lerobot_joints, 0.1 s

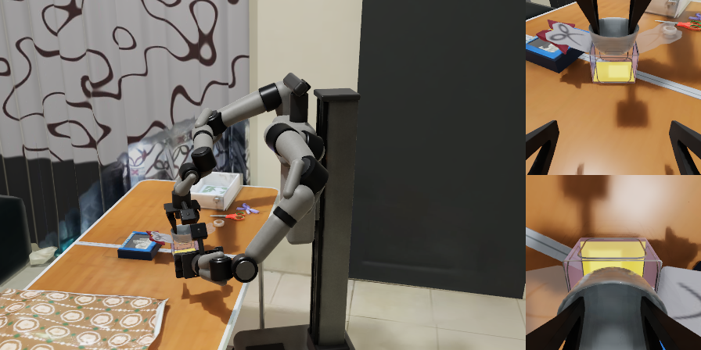R joints -70 -6 -74 -91 -3 77 -72, 420 156 78, -1 0 -100, 99 16 -1, 45. L joints -27 87 -55 -85 67 -45 -81, 393 323 75, 15 -94 -31, -99 -16 0, 88. Torso joints 509. Base. Camera 439 1741 838, -15 -93 -34, -99 16 0
{"right_j1.pos": -70.1, "right_j2.pos": -5.6, "right_j3.pos": -74.2, "right_j4.pos": -90.6, "right_j5.pos": -3.3, "right_j6.pos": 76.7, "right_j7.pos": -72.1, "right_grip.pos": 50, "left_j1.pos": -27.0, "left_j2.pos": 87.1, "left_j3.pos": -54.6, "left_j4.pos": -84.7, "left_j5.pos": 67.4, "left_j6.pos": -44.6, "left_j7.pos": -80.7, "left_grip.pos": 98, "t1.pos": 509.3, "forward.pos": 0.0, "left.pos": 0.0, "turn_left.pos": 0.0}

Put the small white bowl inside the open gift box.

{"right_j1.pos": -68.5, "right_j2.pos": -6.1, "right_j3.pos": -74.9, "right_j4.pos": -89.7, "right_j5.pos": -3.8, "right_j6.pos": 76.6, "right_j7.pos": -71.1, "right_grip.pos": 60, "left_j1.pos": -27.0, "left_j2.pos": 87.1, "left_j3.pos": -54.6, "left_j4.pos": -84.7, "left_j5.pos": 67.4, "left_j6.pos": -44.6, "left_j7.pos": -80.7, "left_grip.pos": 100, "t1.pos": 509.3, "forward.pos": -0.1, "left.pos": 0.0, "turn_left.pos": 0.0}
